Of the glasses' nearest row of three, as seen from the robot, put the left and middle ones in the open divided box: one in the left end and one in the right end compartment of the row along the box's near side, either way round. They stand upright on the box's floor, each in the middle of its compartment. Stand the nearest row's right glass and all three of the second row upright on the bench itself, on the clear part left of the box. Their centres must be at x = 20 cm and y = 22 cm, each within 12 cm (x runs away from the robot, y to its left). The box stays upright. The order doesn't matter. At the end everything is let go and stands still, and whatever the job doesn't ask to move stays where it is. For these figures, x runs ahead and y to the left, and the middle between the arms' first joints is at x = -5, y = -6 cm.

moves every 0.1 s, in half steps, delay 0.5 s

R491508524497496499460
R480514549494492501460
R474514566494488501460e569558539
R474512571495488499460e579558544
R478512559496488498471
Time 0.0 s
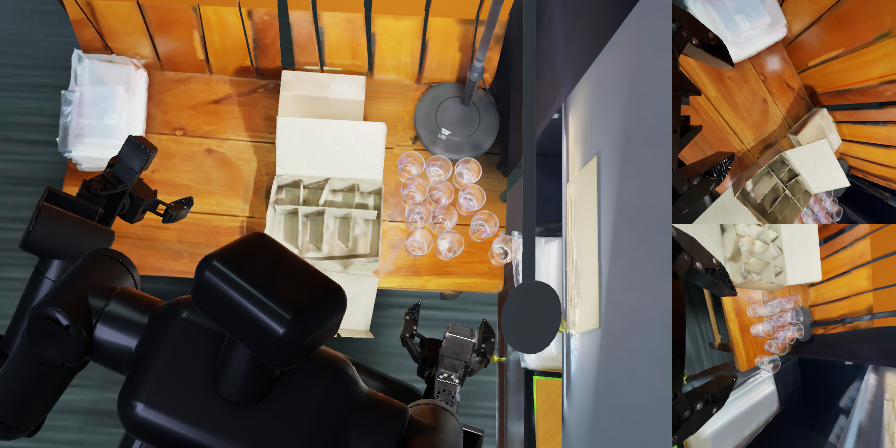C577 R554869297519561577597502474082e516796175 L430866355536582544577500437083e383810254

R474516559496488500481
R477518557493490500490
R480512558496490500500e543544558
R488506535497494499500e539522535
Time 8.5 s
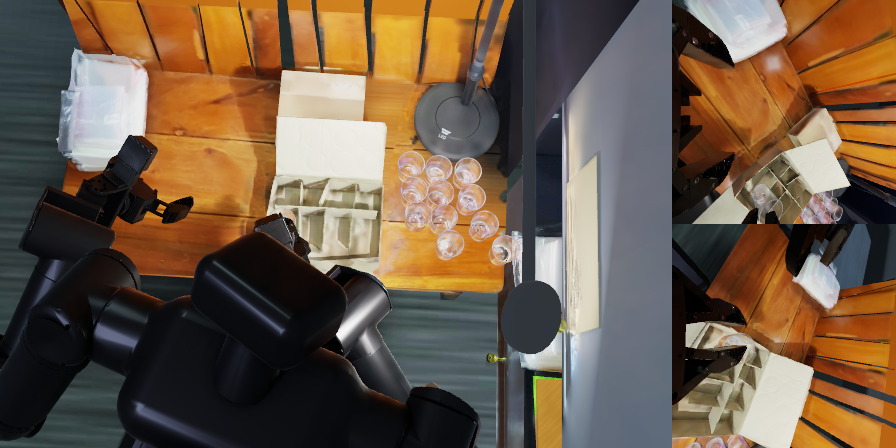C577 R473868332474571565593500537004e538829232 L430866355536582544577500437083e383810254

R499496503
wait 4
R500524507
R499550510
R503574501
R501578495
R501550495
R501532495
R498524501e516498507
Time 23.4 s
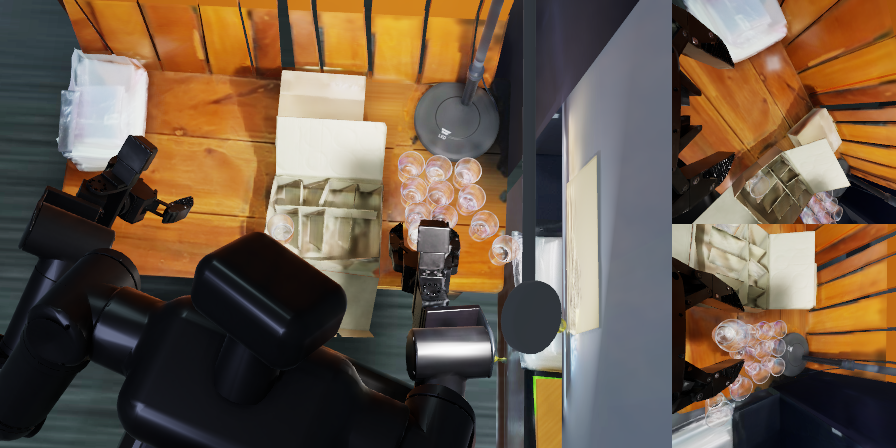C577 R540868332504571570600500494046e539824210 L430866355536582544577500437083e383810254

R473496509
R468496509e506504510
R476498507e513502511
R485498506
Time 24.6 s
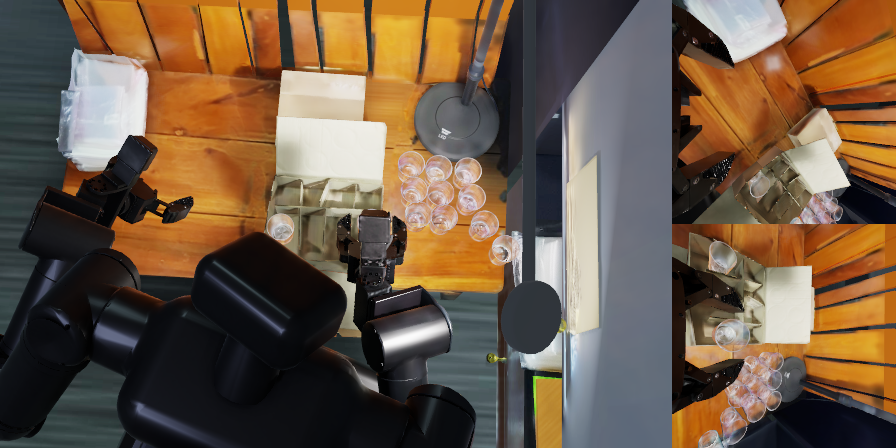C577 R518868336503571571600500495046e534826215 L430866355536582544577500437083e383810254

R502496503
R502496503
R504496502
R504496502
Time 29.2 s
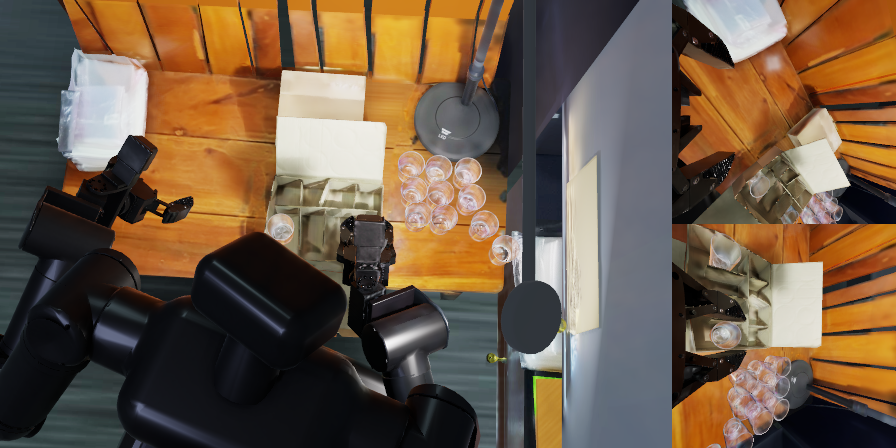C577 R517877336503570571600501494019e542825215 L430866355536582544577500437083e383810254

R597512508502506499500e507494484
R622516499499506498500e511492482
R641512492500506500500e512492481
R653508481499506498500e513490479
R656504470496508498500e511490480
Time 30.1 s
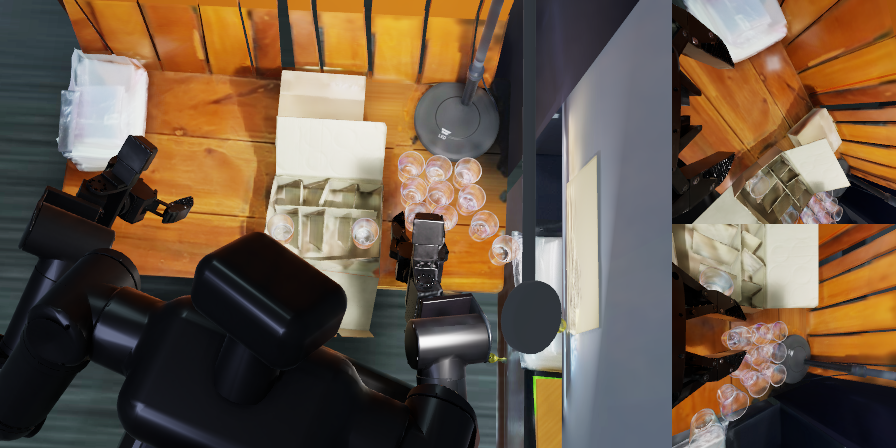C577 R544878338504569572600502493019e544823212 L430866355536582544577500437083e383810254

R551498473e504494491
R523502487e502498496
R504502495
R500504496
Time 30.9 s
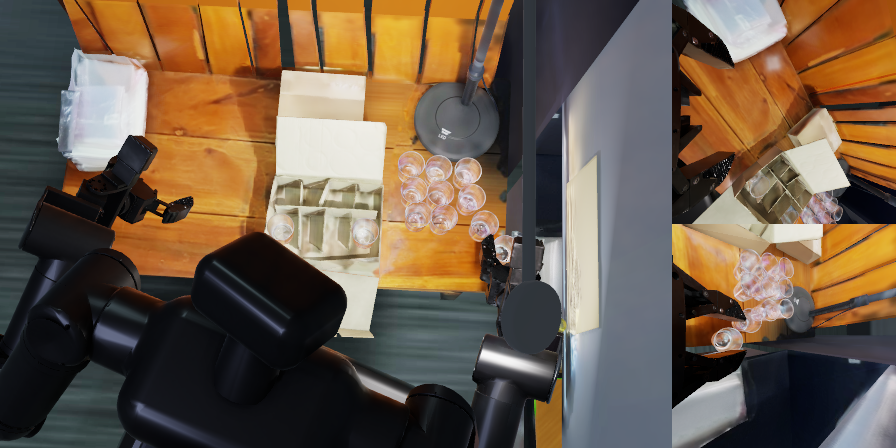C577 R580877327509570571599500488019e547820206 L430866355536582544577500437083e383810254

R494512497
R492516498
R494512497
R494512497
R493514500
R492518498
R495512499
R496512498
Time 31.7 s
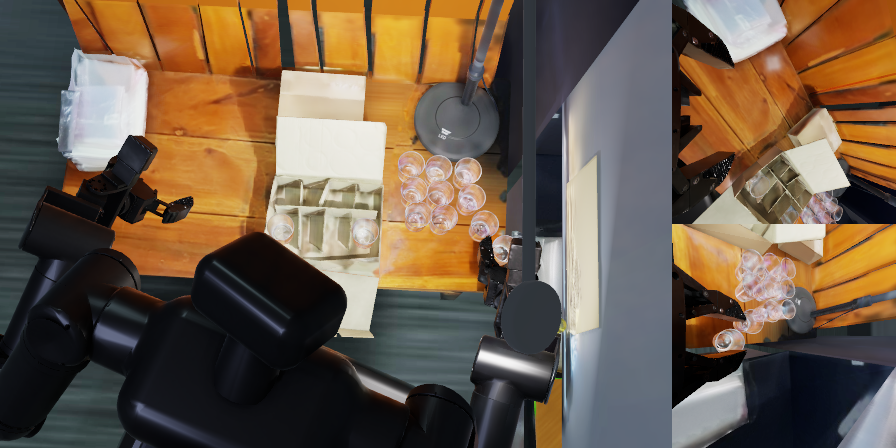C577 R579878326508570571599500488019e547820206 L430866355536582544577500437083e383810254

R496516498
R496520498e510496497
R498514497e512496497
R500512496
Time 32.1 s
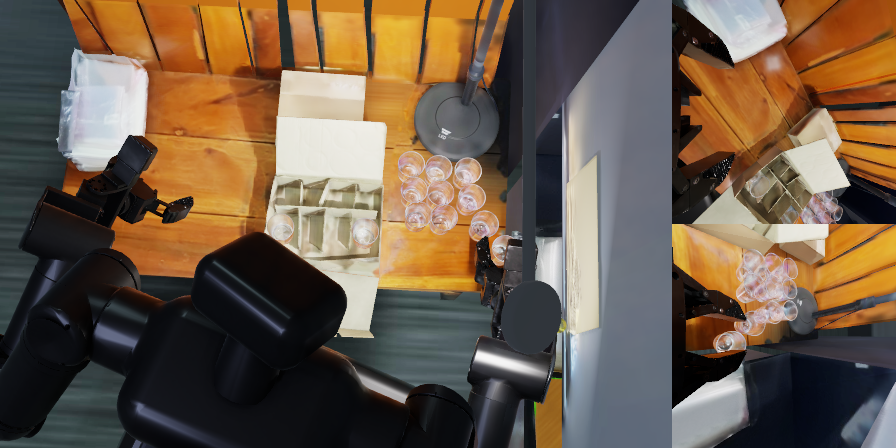C577 R578880326508570571599500488019e546820206 L430866355536582544577500437083e383810254

R499516498
R498520497
R499514498
R499512498
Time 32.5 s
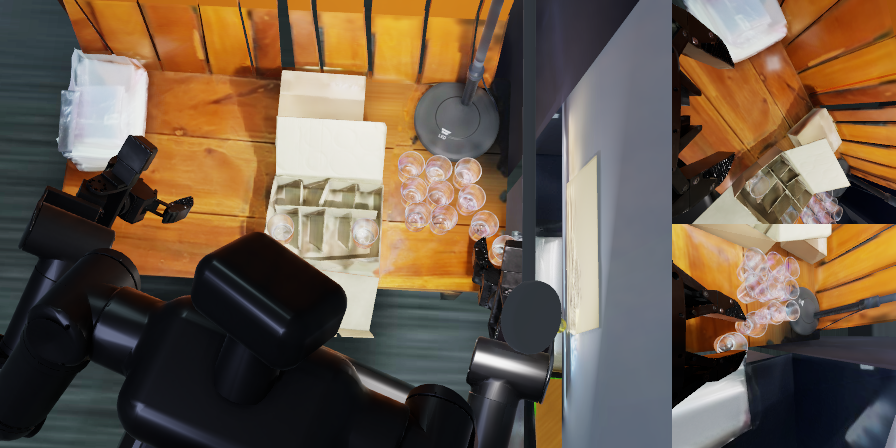C577 R578883326509570571599500488019e546820205 L430866355536582544577500437083e383810254

R500514500
R499516498
R497512499
R497506499498502501481
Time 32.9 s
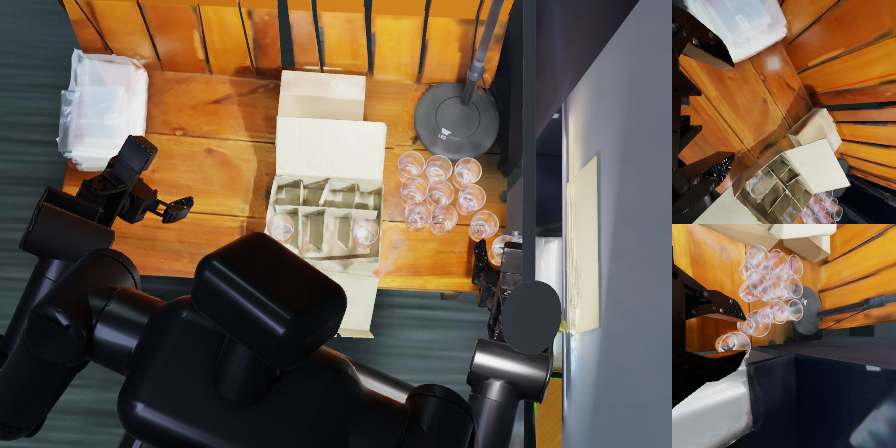C577 R578885326508570571599500488019e547820205 L430866355536582544577500437083e383810254

R499504498498502501481
R497502499500500500488e508498498
Re508496498
hold
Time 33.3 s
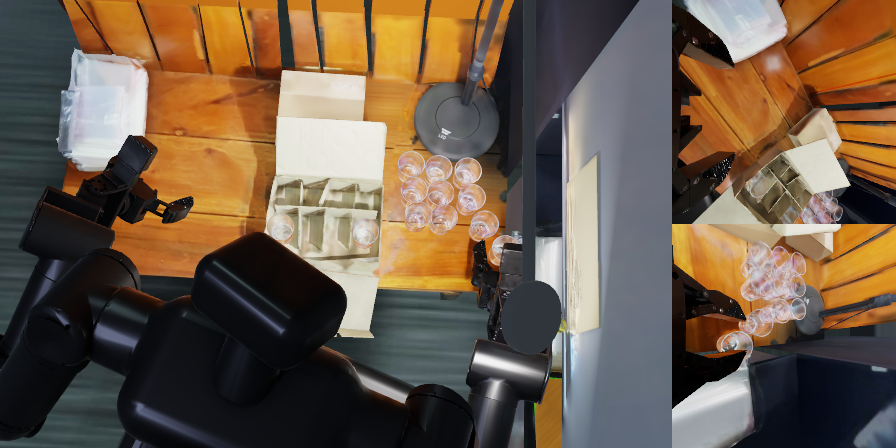C577 R578887326509570571599500488019e547820205 L430866355536582544577500437083e383810254

hold
hold
hold
hold
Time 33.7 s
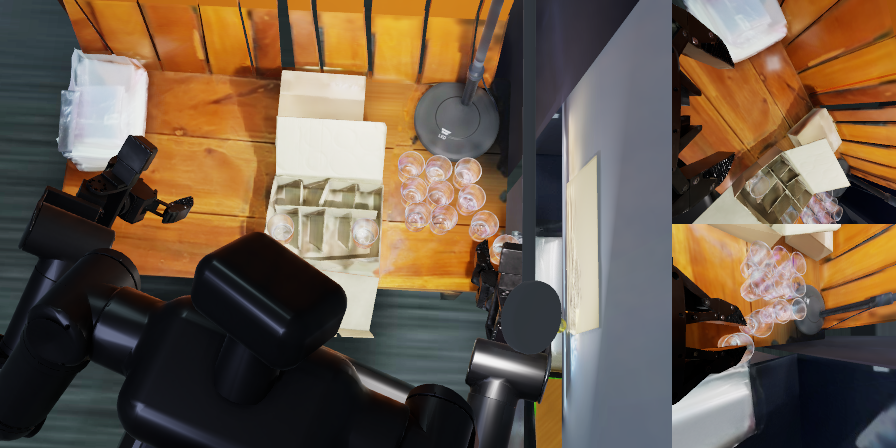C577 R578887326509570570599500487005e547820205 L430866355536582544577500437083e383810254

hold
R502466499
R502432499
R495398507
R485388506
R458420508502492499496
R441456509503484498496
R436482505501484502496
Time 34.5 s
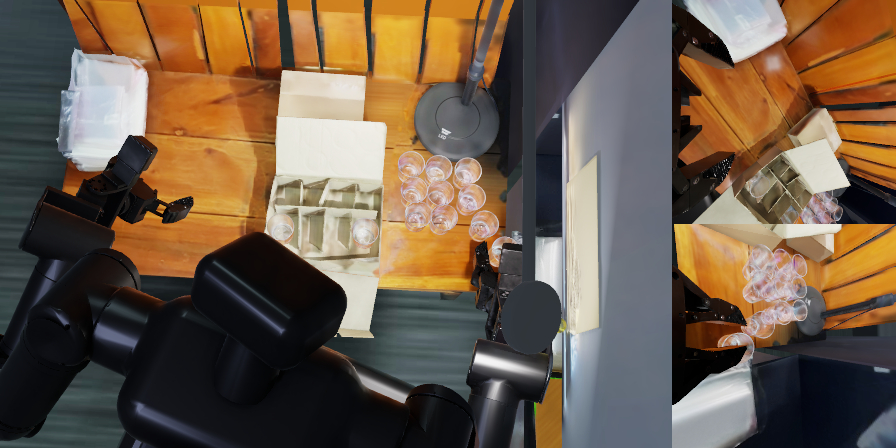C577 R577885325508571569599501487005e548820205 L430866355536582544577500437083e383810254

R432492502501484502496
R428494503500484500496
R422498501500482500496
R451496503500488500496
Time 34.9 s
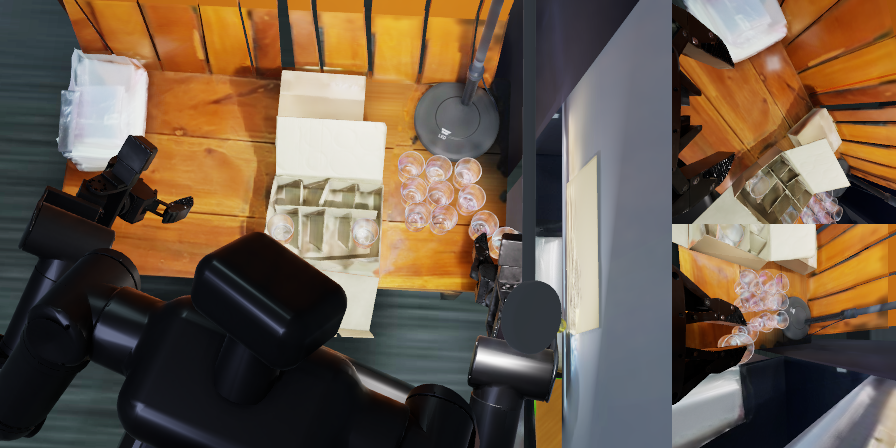C577 R572868326507571570600500491005e549819205 L430866355536582544577500437083e383810254

R452498500500490500496
R439496503502488499496
R419496503501484502496
R448496502501488502496
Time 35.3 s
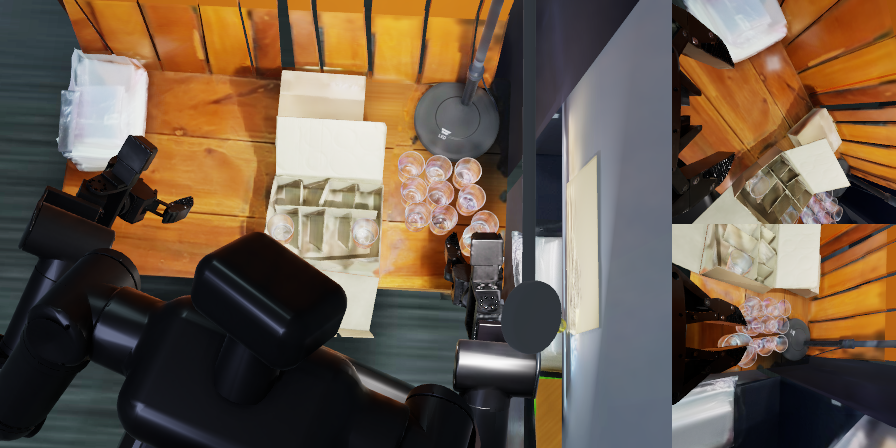C577 R558867326498571570600500502005e550818204 L430866355536582544577500437083e383810254

R451496503500488500496
R440496505502486499496
R421494504501484502496
R453496502500490500496
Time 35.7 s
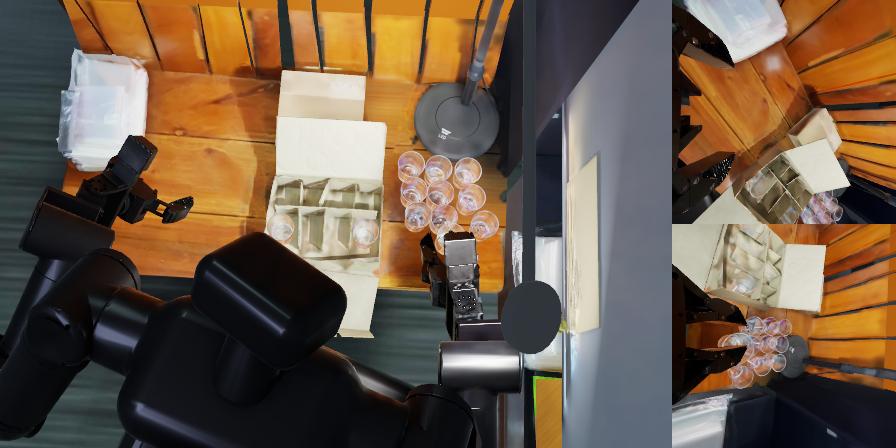C577 R545867326491571570599501512005e550818203 L430866355536582544577500437083e383810254

R451494503502490499496
R439496503502486499496
R419496503501482502496
R454496504500490500496
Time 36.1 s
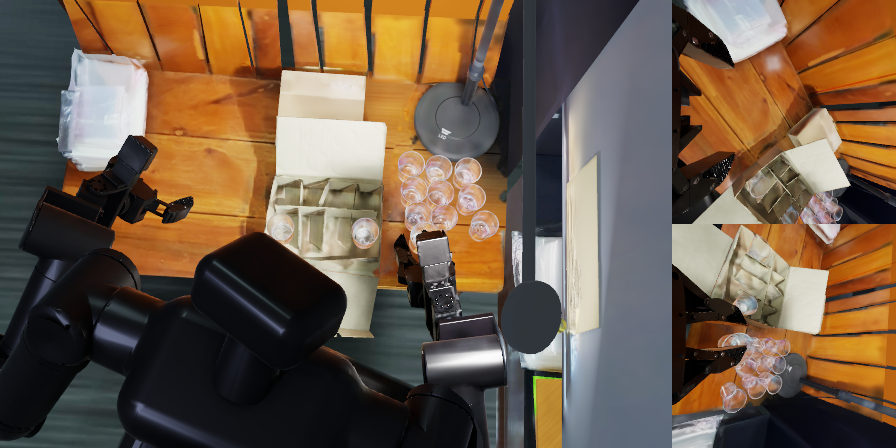C577 R535867326486571569598501519005e551818204 L430866355536582544577500437083e383810254

R451496503501490502496
R438494504503486501496
R420496502501482502496
R453498502500490500496
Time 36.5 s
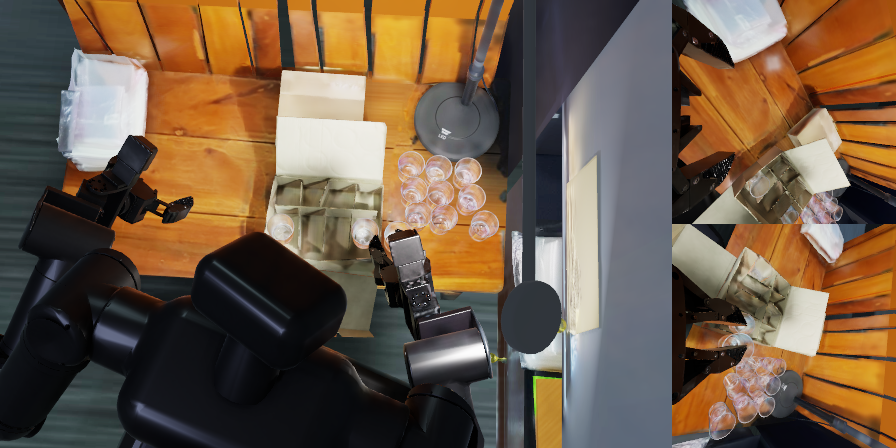C577 R524867327480571567596500528005e552819207 L430866355536582544577500437083e383810254

R454498504500490500496
R440498505500486500496
R421498504500484500496
R453498502500490500496
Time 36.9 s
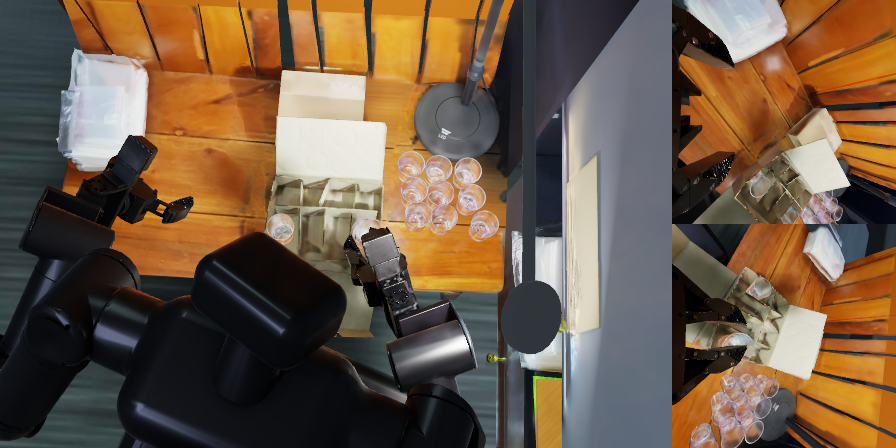C577 R512867327474571566593501536005e552821210 L430866355536582544577500437083e383810254

R450498501501490502496
R439498503502486499496
R420498502500482500496
R453498502500490500496
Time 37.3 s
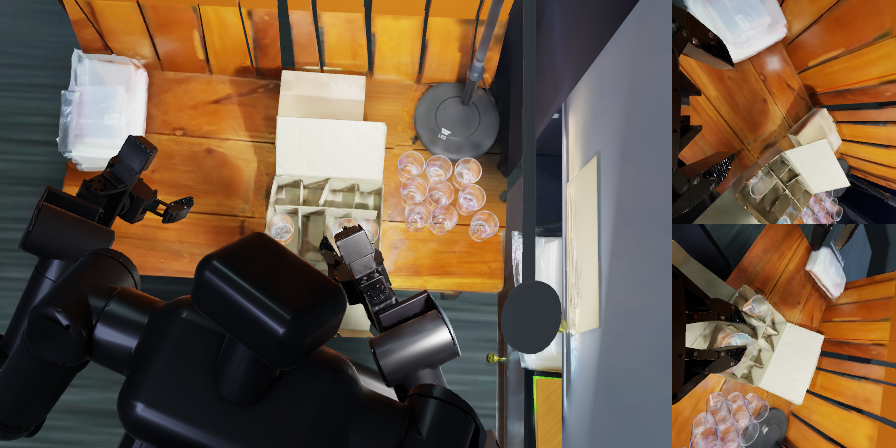C577 R501867327468571563590501544005e551823216 L430866355536582544577500437083e383810254

R454498504500490500496
R439500503500488500496
R421496504501484502496
R454498501500490500496
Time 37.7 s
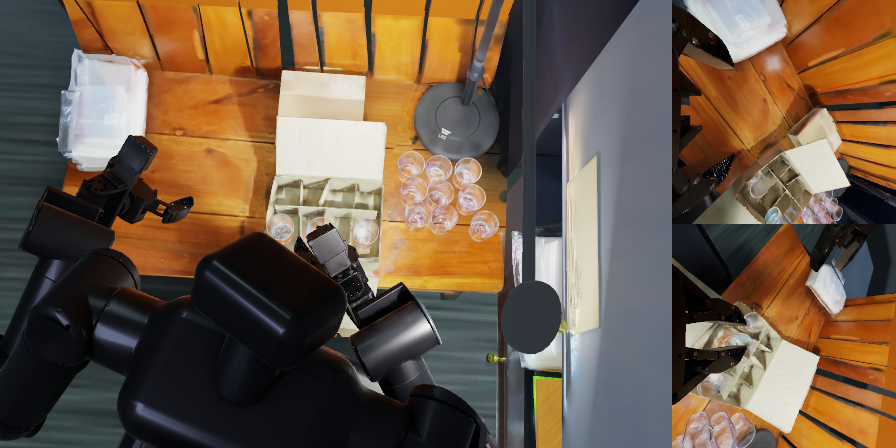C577 R487867327462571559584500554005e549825222 L430866355536582544577500437083e383810254

R455498503500490500496
R439498503500486500496
R421496499500482500496
R453500499500490500496
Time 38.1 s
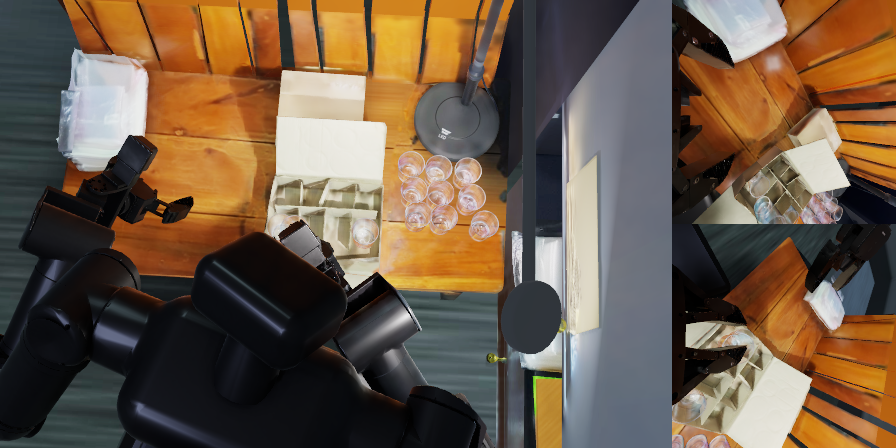C577 R477867327458571557581501559005e547826228 L430866355536582544577500437083e383810254

R453500502500486500496e501498541
R439504503500480500496e501496557
R431500508503480501496
R432510502502480499496
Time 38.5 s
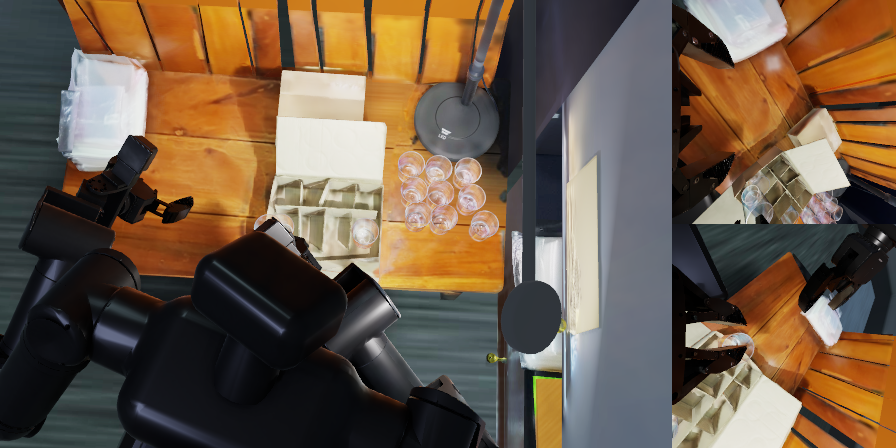C577 R466866328453571553575501566005e544828235 L430866355536582544577500437083e383810254

R428518500500478500496
R450516501500484500496
R463530503502494499496
R460548502
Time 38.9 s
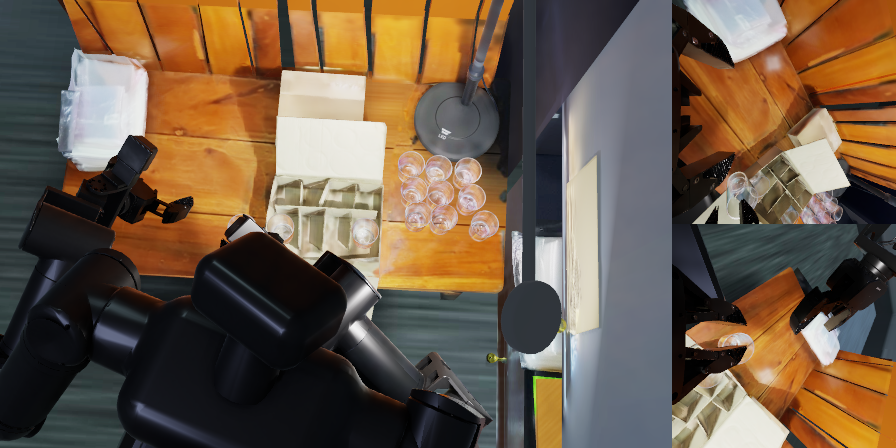C577 R455867328447571547567501574005e542828244 L430866355536582544577500437083e383810254

R454558497e478500515
R469564495e489498513
R488564503
R498542501
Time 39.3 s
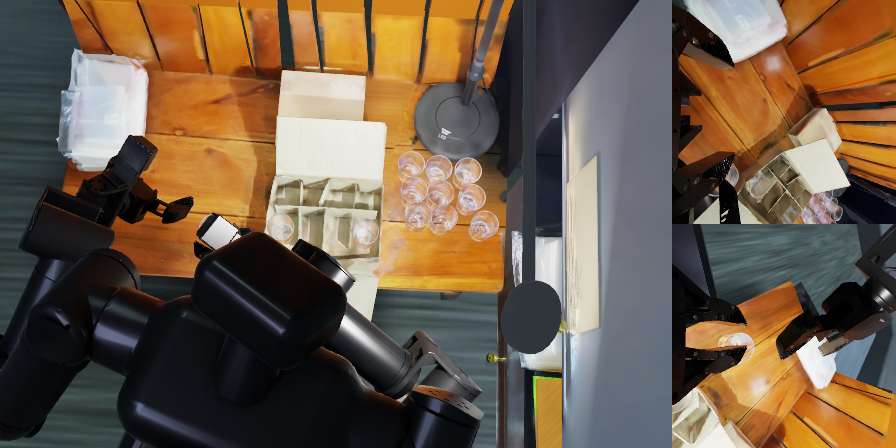C577 R443870328442570541558500581005e539827252 L430866355536582544577500437083e383810254

R499524498
R496516500
R499512498497500499514
R499504498497500499511
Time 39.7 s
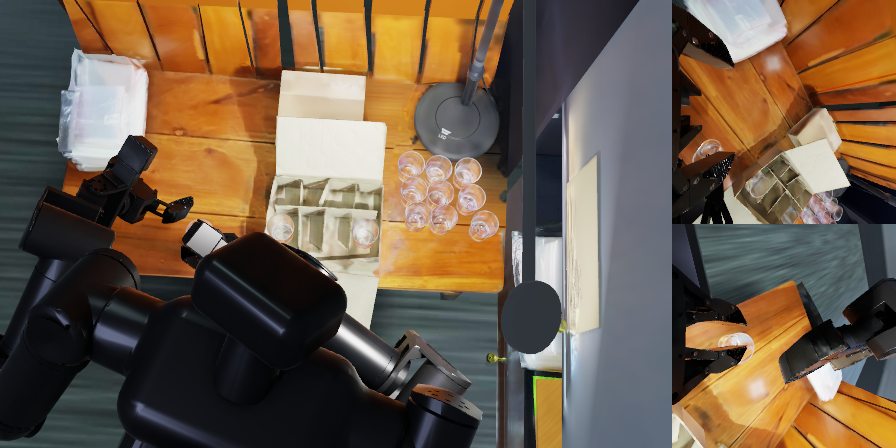C577 R436883328442570541558500581005e536827253 L430866355536582544577500437083e383810254

R498500501500500500509
hold
hold
hold
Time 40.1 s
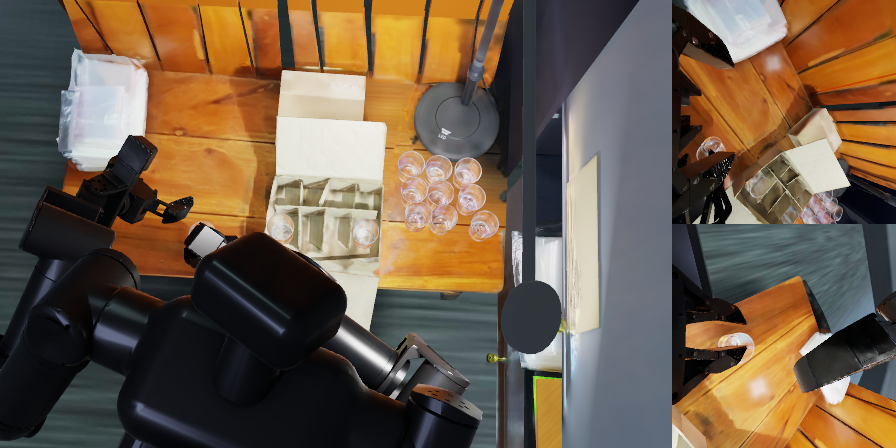C577 R436887328442571541558500581005e536827253 L430866355536582544577500437083e383810254

hold
R500480500
R499460498
R497444502
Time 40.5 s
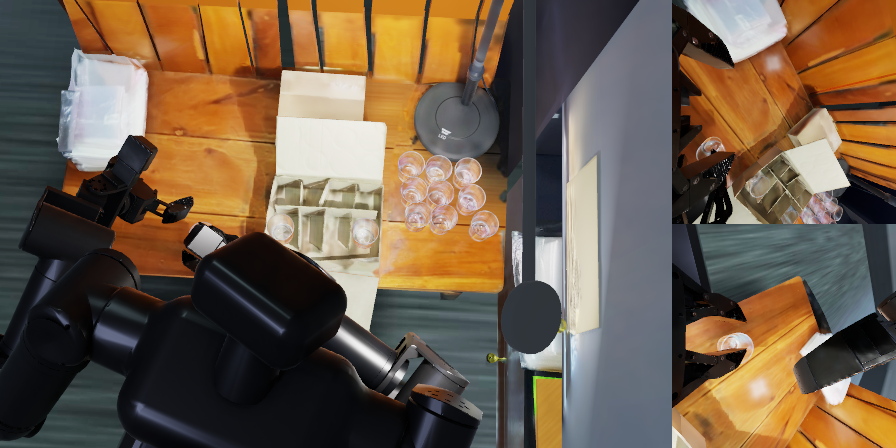C577 R435887328442571541558500581014e535827253 L430866355536582544577500437083e383810254

R496442505e507494519
R497462506e507494517
R501482509
hold
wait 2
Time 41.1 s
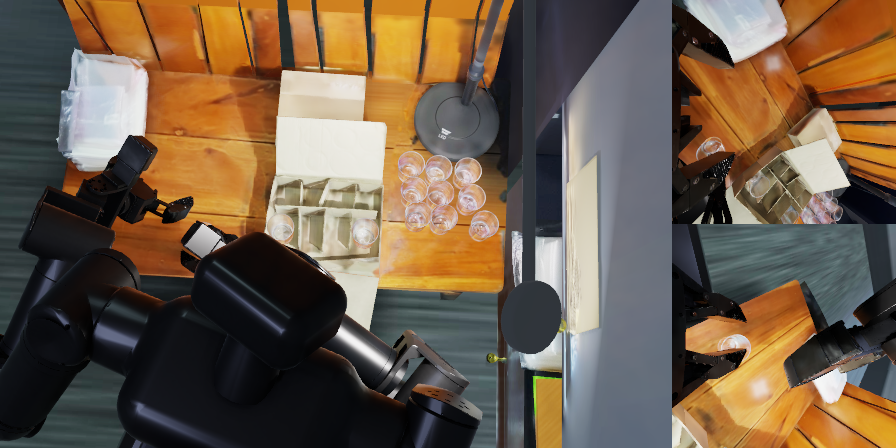C577 R436881327443571540558501581015e535827254 L430866355536582544577500437083e383810254

hold
hold
hold
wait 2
R506498506498502501500e502500499
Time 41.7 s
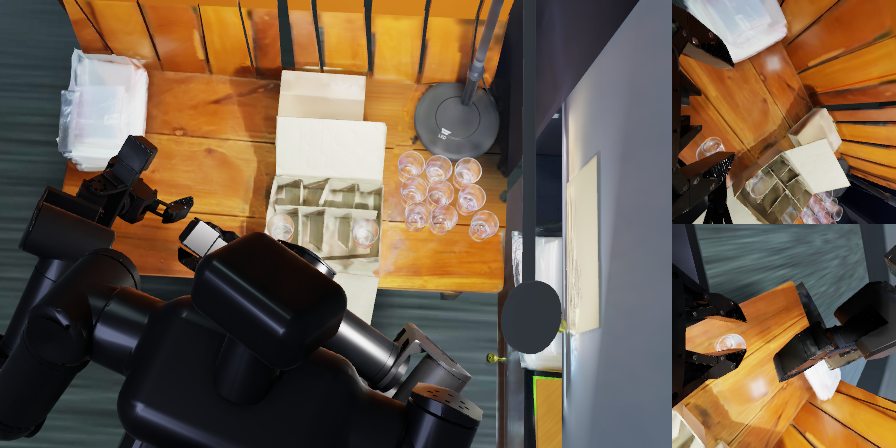C577 R435878328442571541558500581015e536827255 L430866355536582544577500437083e383810254

R524494521498510504500e505502488
R551490540498524508500e509506472
R583492556497536511500e514508457
R616494565494544510500e516508447
R649498566496550509500e516506440
R680506560497556506500e520504431
R706516545495558503500e520500426
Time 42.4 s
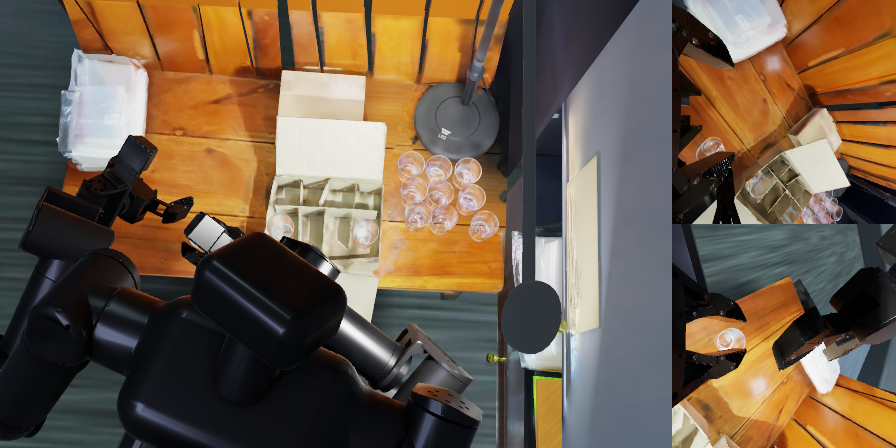C577 R439876331443570543562502578015e537827254 L430866355536582544577500437083e383810254

R721516527496558498500e520496426
R728514507497556495500e522492427
R719512487498550492500e522488430
R701506476498544489500e519488436
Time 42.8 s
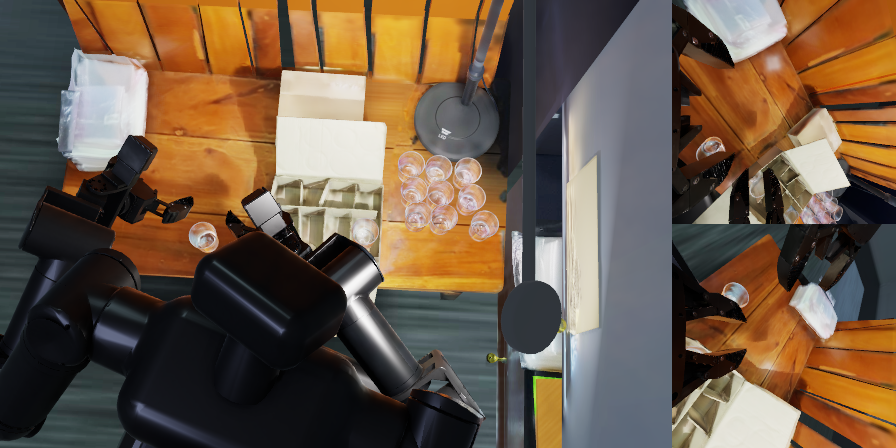C577 R464875344455568558583509555015e540828243 L430866355536582544577500437083e383810254

R668502470498534489500e515486445
R625498472499526491500e511488459
R576498479501516495500e507492473
R527498491e502496487
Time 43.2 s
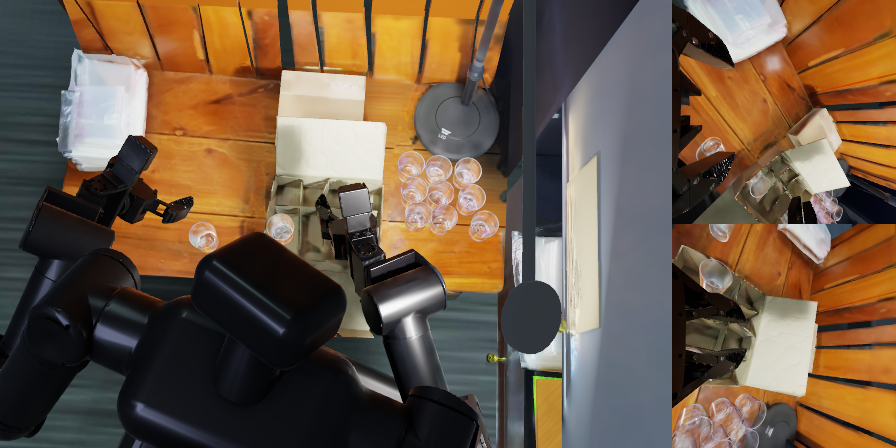C577 R508878348482570569598508518015e545827229 L430866355536582544577500437083e383810254

R505500497
hold
hold
hold
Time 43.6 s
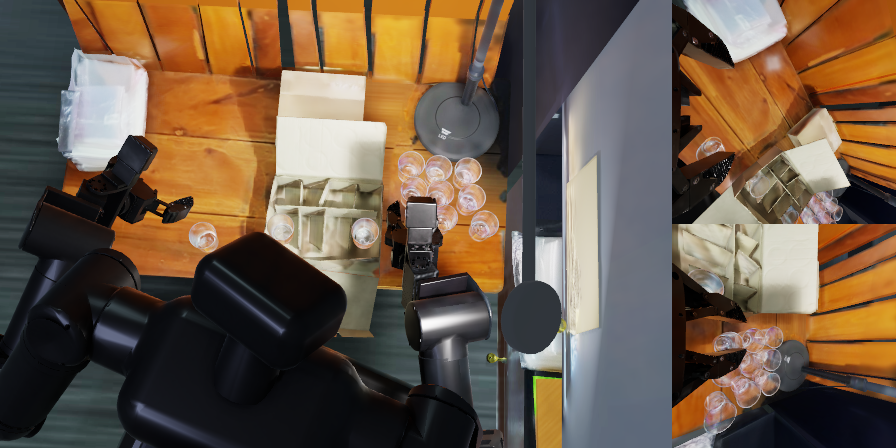C577 R539879343503571571600501496015e547825220 L430866355536582544577500437083e383810254

R495506499
R490510499
R486512499
R486514499
R488514500
R489514497
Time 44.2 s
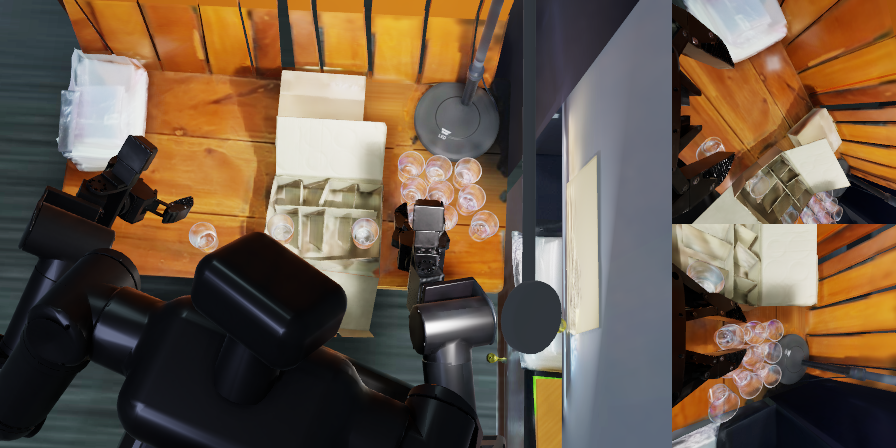C577 R541878343504570571600500494015e548825218 L430866355536582544577500437083e383810254

R490516499
R492518498
R495518499e508498502
R496516498e511498503
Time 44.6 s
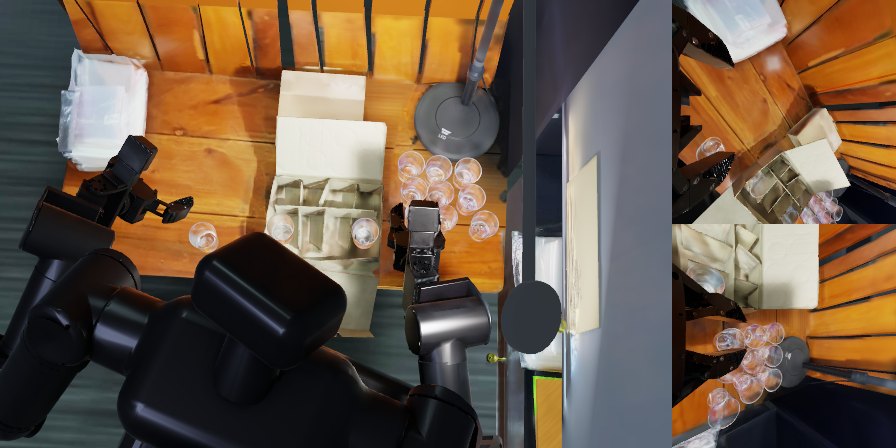C577 R539880343504570571600500494015e547825218 L430866355536582544577500437083e383810254

R499518498
R500518500
R499518498
R499516498
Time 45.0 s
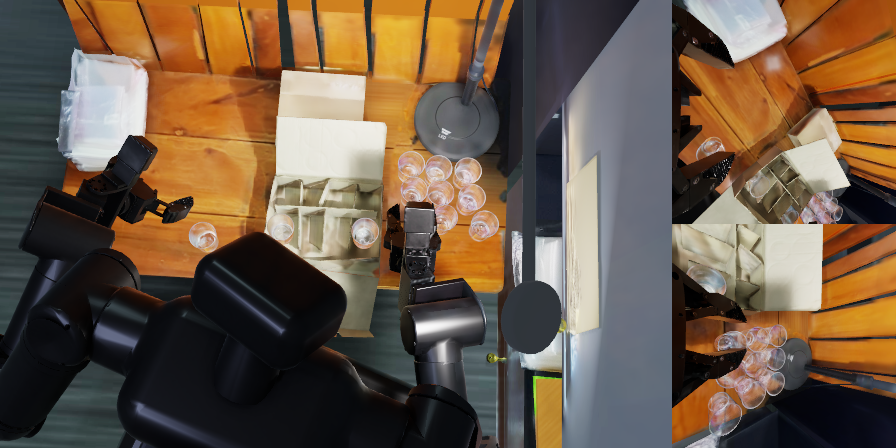C577 R537882343504570571600501494015e546825218 L430866355536582544577500437083e383810254

R499518498
R499512498498500501485
R499506498498500501485
R500502500500500500491
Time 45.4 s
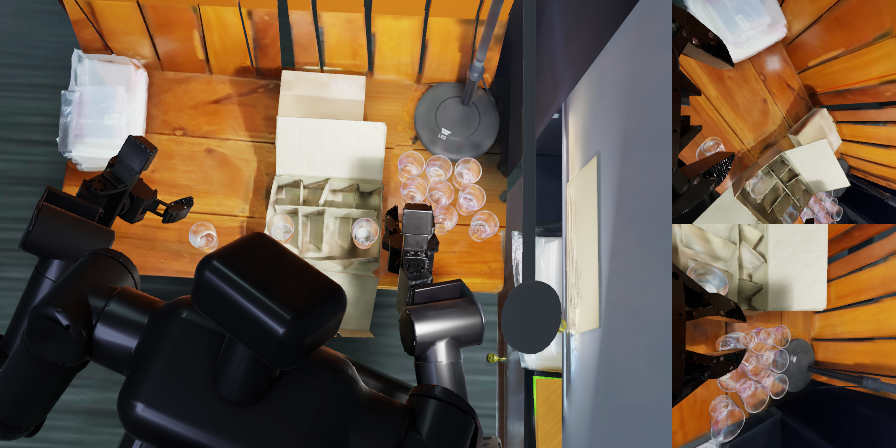C577 R537885343504570571600500494015e547825218 L430866355536582544577500437083e383810254

hold
hold
hold
hold
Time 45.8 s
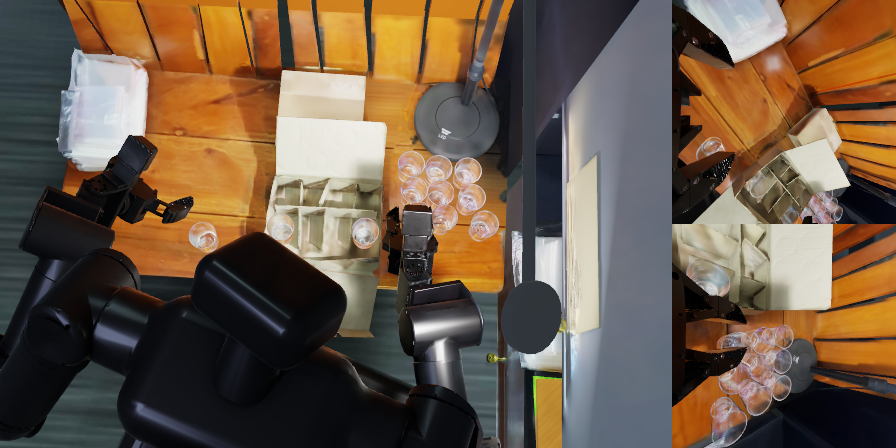C577 R537887343504571571600501494007e547825218 L430866355536582544577500437083e383810254

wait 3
R499466498
R499432498
R504400507
R505390509
R476418514503494498497
R447452519503486498497
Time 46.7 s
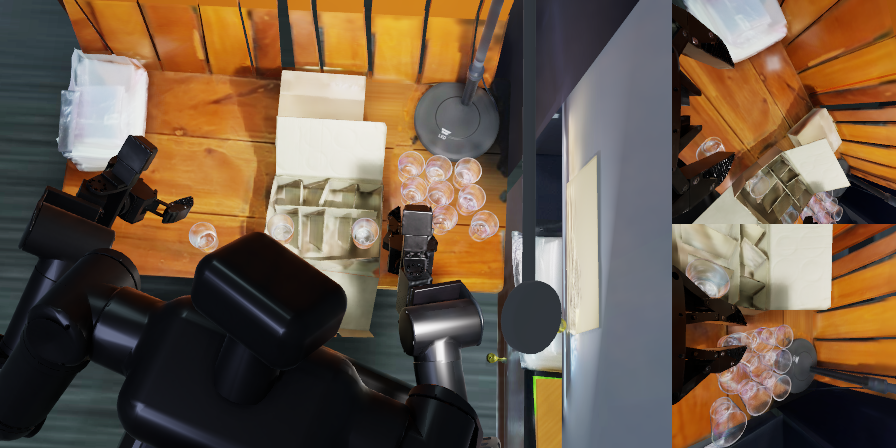C577 R537887342503572570600501494004e547825219 L430866355536582544577500437083e383810254

R449478511501488502497
R447486512503486501497
R439494514502482499497e523498528
R425496514500478500497e525498536
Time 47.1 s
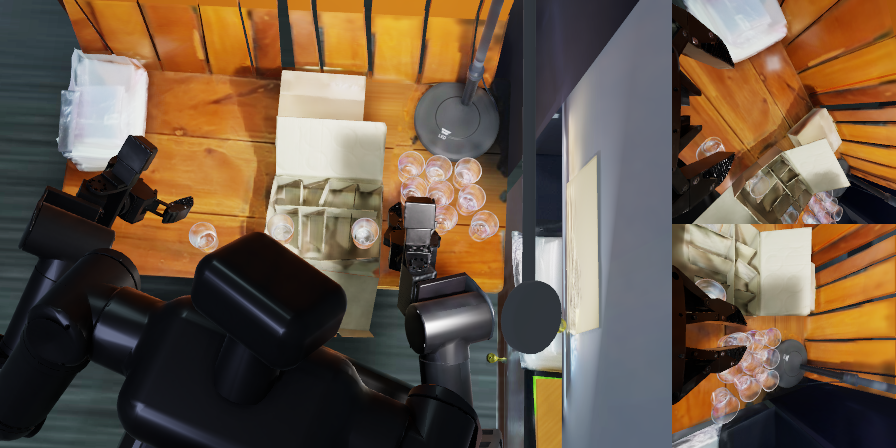C577 R536871342503571570600501495004e547825220 L430866355536582544577500437083e383810254

R458498511501488497497
R455498510502488499497
R440498512500484500497
R426496515500480500497
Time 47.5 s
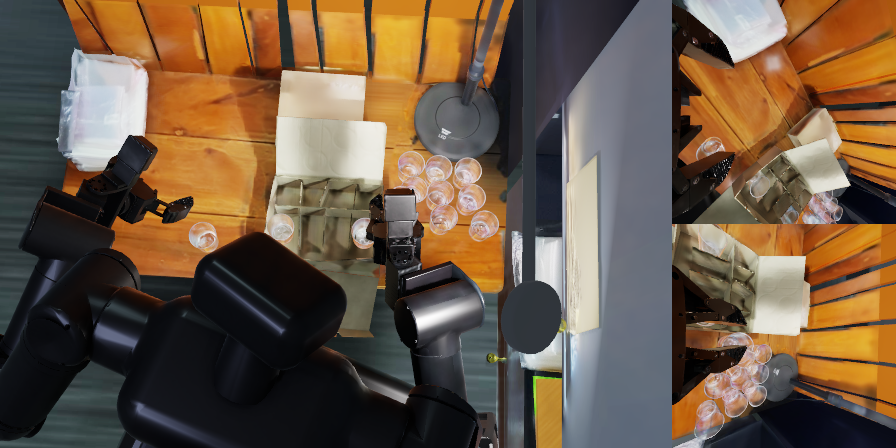C577 R522867345494571570600501507004e547826226 L430866355536582544577500437083e383810254

R449496511500486500497e510498533
R449498511500486500497e513496534
R442498515502484499497
R426496515502482499497
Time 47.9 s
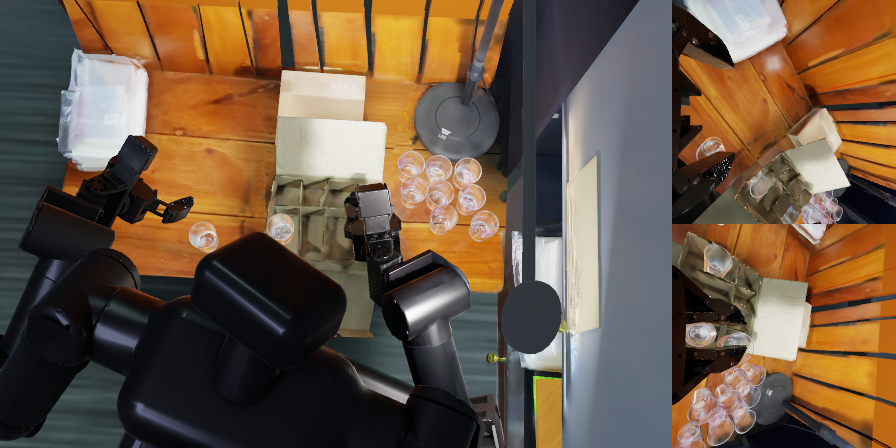C577 R514867346489571570599500516004e549826230 L430866355536582544577500437083e383810254

R448496509500486500497
R449498508500486500497
R441498513502484499497
R422496513500480500497e502492555
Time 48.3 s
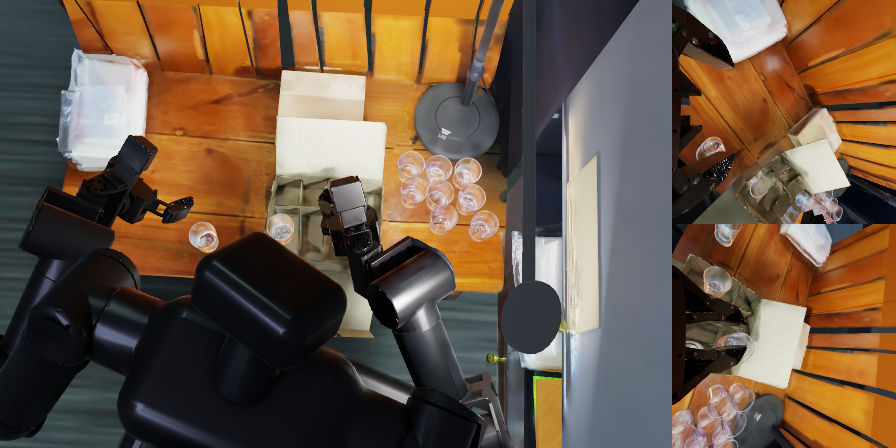C577 R502867348481571568596501527004e550826238 L430866355536582544577500437083e383810254

R449496511500486500497e509490543
R455498514502486499497
R441502513502482499497
R425500514500478500497
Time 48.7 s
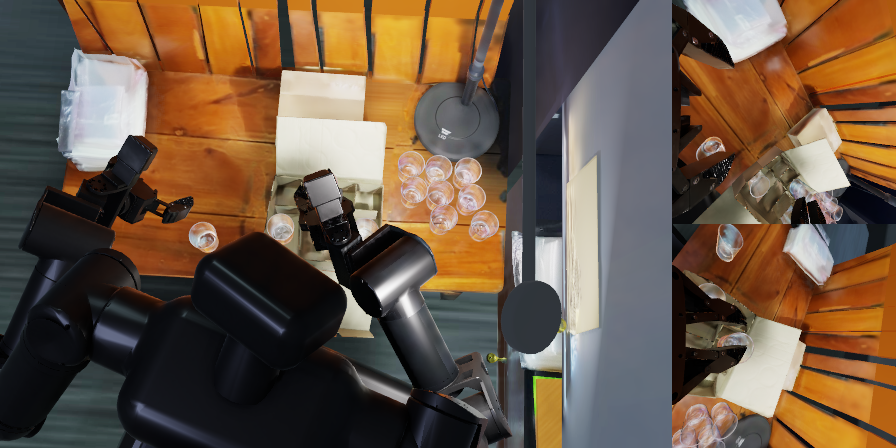C577 R488867350472571565592500539004e549826246 L430866355536582544577500437083e383810254

R453498511500486500497
R456504512502480499497e516478548
R442514511502470499497e521468564
R459512510501476497497
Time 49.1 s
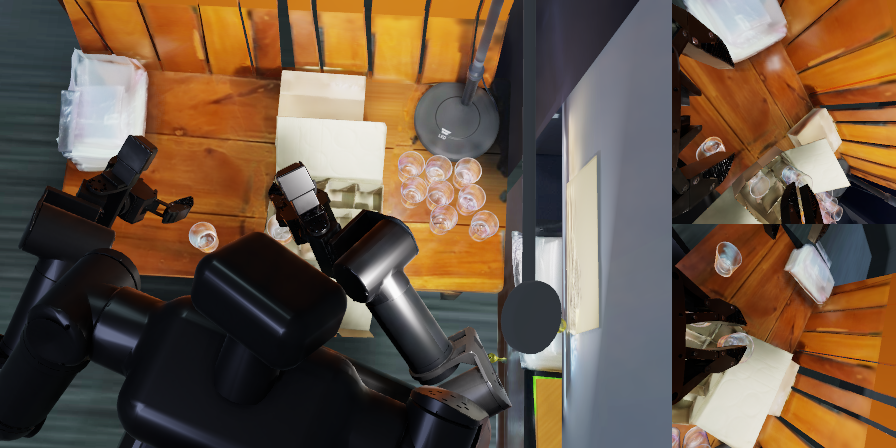C577 R478867352466571561588501548004e549824254 L430866355536582544577500437083e383810254

R468526509501492497497
R459542512
R446554503
R468538500
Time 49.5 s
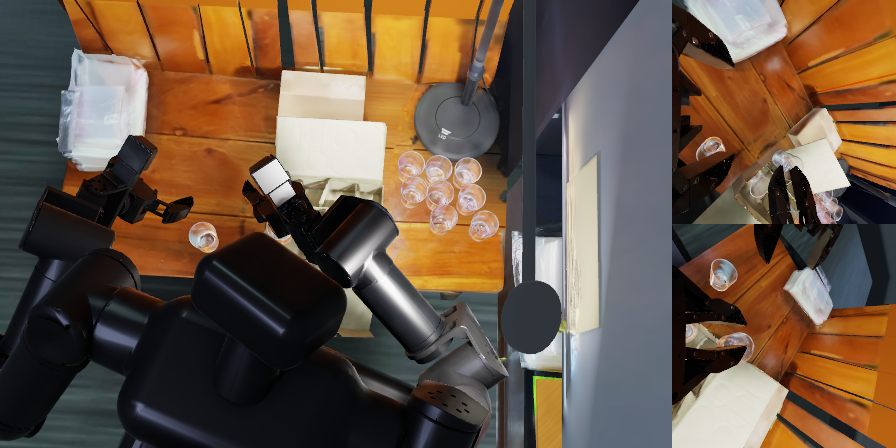C577 R465868354456571555579502561004e548822263 L430866355536582544577500437083e383810254

R486544499
R491556505e497498506
R494548497e500496507
R499530498
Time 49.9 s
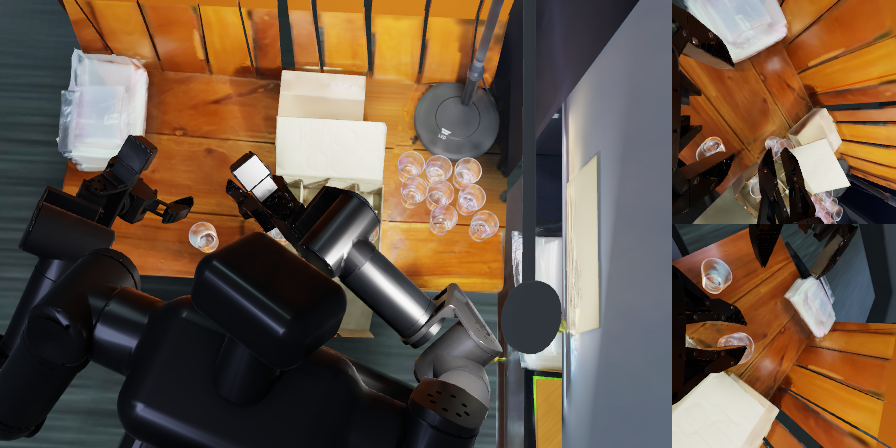C577 R457874356453571553575500566004e546820269 L430866355536582544577500437083e383810254

R500518504
R499512503500500500514
R498504501500500500512
R497500499500500500510
